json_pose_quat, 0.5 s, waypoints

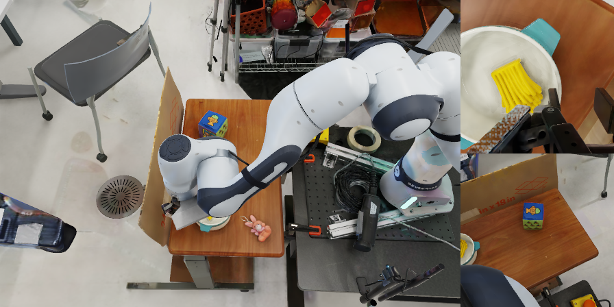R 663 167 88, 2 2 -100, 85 53 2, 36. Camera 501 565 1081, 5 -52 -85, -100 -9 -1
{"arm": {"position": [0.663, 0.167, 0.088], "rotation": [0.002, 0.486, 0.874, 0.012], "gripper": 0.036}}

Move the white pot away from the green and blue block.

{"arm": {"position": [0.650, 0.160, 0.094], "rotation": [0.000, 0.482, 0.876, -0.002], "gripper": 0.035}}
